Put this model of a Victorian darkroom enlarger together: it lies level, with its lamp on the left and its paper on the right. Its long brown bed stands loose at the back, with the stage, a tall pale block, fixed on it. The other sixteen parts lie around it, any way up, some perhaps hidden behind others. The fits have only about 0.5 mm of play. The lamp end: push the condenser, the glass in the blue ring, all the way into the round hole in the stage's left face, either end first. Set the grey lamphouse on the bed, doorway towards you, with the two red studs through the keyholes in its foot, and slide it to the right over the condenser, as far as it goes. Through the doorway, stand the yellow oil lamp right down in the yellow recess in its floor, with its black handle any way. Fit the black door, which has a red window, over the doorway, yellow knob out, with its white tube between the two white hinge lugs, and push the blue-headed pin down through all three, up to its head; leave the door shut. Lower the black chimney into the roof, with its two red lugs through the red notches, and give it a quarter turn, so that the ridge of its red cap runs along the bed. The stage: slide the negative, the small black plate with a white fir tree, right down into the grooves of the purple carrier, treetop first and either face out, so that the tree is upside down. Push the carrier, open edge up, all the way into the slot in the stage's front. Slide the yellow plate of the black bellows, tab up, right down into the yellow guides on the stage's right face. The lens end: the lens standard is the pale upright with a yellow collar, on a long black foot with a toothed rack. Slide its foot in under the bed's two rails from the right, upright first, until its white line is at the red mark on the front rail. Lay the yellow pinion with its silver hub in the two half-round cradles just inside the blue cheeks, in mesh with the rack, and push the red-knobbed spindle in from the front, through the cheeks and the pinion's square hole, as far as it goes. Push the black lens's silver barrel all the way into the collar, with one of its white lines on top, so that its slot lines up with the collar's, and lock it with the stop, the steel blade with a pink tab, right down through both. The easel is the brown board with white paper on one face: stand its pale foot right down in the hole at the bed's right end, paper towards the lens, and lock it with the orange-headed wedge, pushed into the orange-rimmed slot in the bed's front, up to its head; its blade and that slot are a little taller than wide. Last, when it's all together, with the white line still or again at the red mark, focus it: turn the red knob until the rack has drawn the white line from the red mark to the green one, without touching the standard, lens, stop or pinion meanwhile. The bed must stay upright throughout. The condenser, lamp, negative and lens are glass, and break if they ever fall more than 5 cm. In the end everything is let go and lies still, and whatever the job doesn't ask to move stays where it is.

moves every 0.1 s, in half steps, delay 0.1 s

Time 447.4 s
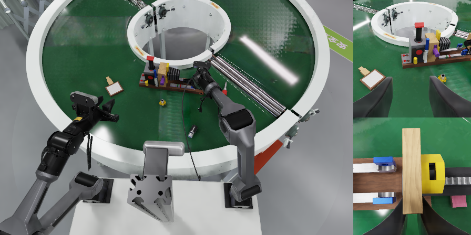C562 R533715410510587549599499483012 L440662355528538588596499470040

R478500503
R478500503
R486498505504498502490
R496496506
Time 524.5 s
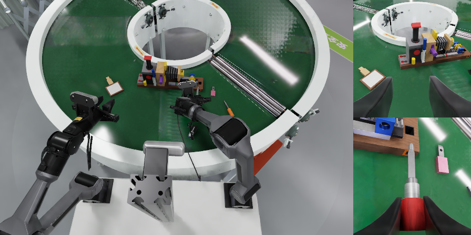C562 R527718391535571562592463490023 L440662355528538588596499470040

R492506506509500480490
R498504508507502480490
R505504512507502480490
R507504512507502482490
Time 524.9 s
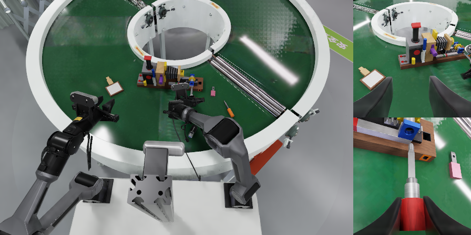C562 R521720393535568565592460492023 L440662355528538588596499470040

R514500507505502484490
R518498509505504484490
R519496513505504484490
R519496515505504484490
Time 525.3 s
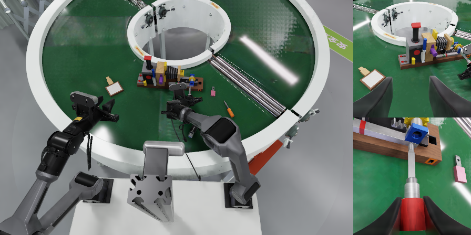C562 R519720394534566566591460493024 L440662355528538588596499470040

R521496515503504484490
R525494517503504484490
R527494515503504484490
R528494509503504484490
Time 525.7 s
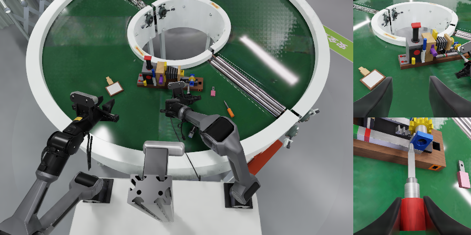C562 R518720397534566567591460493024 L440662355528538588596499470040

R526496503501504484490
R526496501501504484490
R526496501503506484490
R526496501503506486490
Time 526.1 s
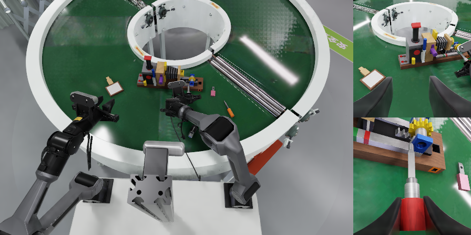C562 R519720397535566567591459493024 L440662355528538588596499470040

R522496501501504488490
R516496501502504492490
R510496500502502494490
R506498500
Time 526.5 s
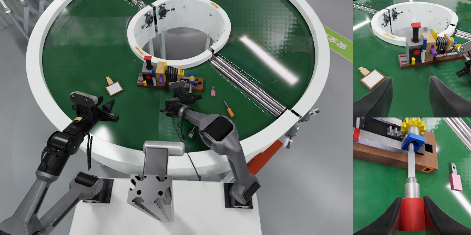C562 R521720397539563567589454492024 L440662355528538588596499470040

hold
hold
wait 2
R502504500
R502504504
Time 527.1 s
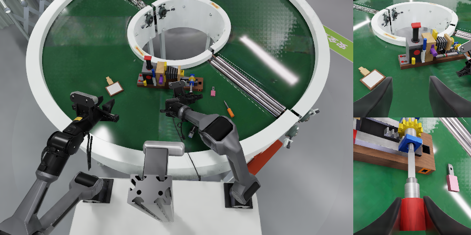C562 R522720398540562567588454491024 L440662355528538588596499470040

R502504504
R502502502
R500500506
R498498508
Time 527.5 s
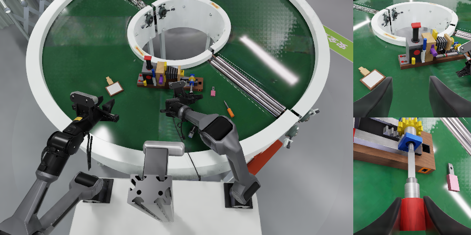C562 R522720398540563567588453491024 L440662355528538588596499470040

R498498510
R497494512
R497494512
R499494512
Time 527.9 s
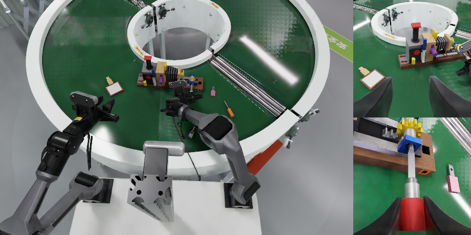C562 R522720399540562567588453490024 L440662355528538588596499470040

R498496508
R498498506
R498498504
R498498504
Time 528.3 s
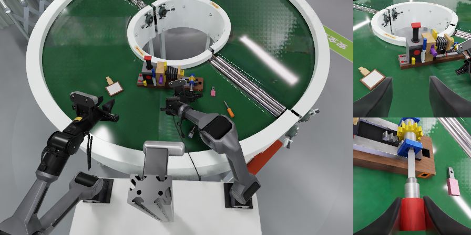C562 R522720400540562567588453491024 L440662355528538588596499470040

R498496502
R498496502
R498498502
R498498502
hold
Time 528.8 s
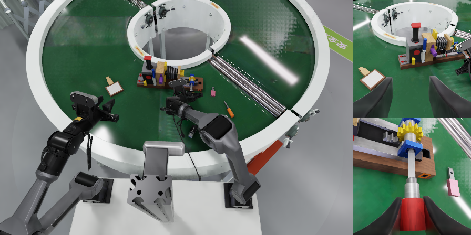C562 R522720400540562567588453491024 L440662355528538588596499470040

hold
hold
R500500506500500500508
R501500512
R501502516
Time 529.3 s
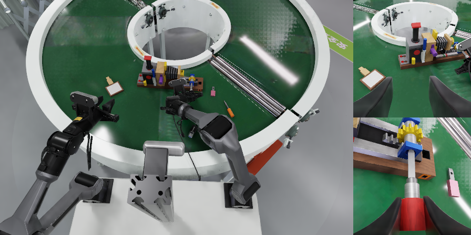C562 R522720401540562567588453491024 L440662355528538588596499470040

R501502512
R501500514
R501500514
R501500512
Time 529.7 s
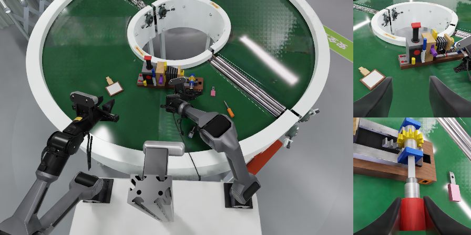C562 R522720403540562567588453491024 L440662355528538588596499470040

R500500506
hold
hold
hold
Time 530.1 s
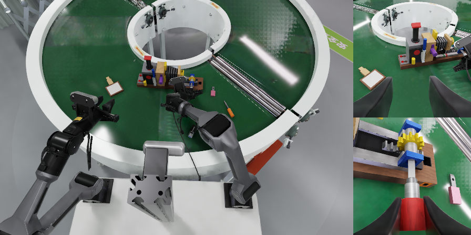C562 R522720404540562567588453491024 L440662355528538588596499470040

R500500510
R501500518
R503500524
R503498522
R501498516
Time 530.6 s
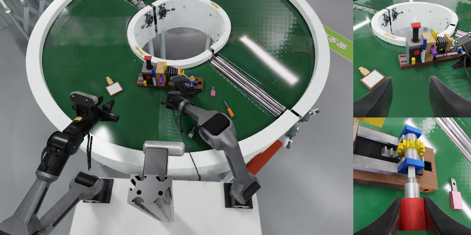C562 R522720407540562567588453491024 L440662355528538588596499470040

R501498514
R501498514
R501498514
R501498514
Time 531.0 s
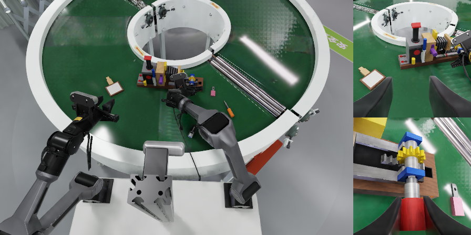C562 R523720409540563567588453491024 L440662355528538588596499470040

R501496512
R500496510
R500496510
R500496508
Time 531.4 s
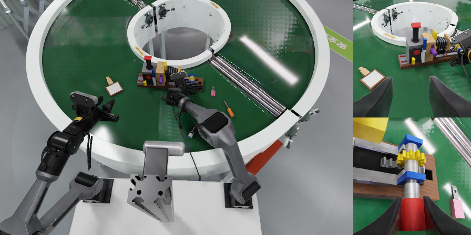C562 R523720410541563566588453491024 L440662355528538588596499470040

R500496504
R500496502
R498496502
R498496502
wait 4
R500500500500500500490
R500500498
R500500498500500500523
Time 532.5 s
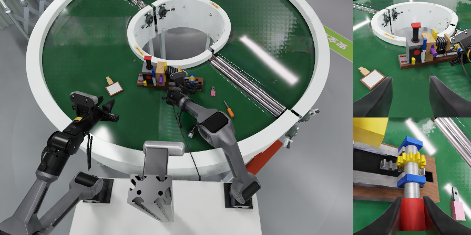C562 R523720411540563566588453491024 L440662355528538588596499470040

R502502498500500500524
R500502498500500500515
hold
hold
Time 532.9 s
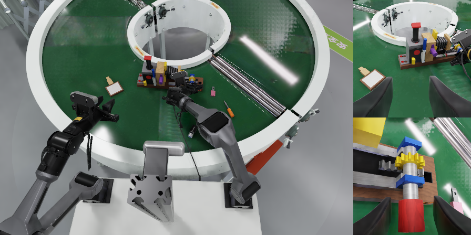C562 R523720411541563566588453491046 L440662355528538588596499470040

hold
hold
hold
hold
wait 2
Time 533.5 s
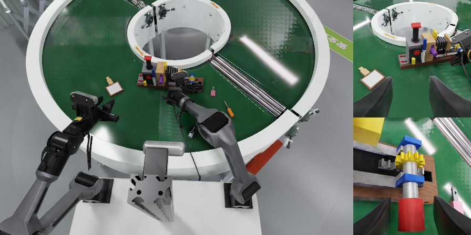C562 R523720411541563566588453491046 L440662355528538588596499470040

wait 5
R496492490
R491484478
R480468463
R474456449
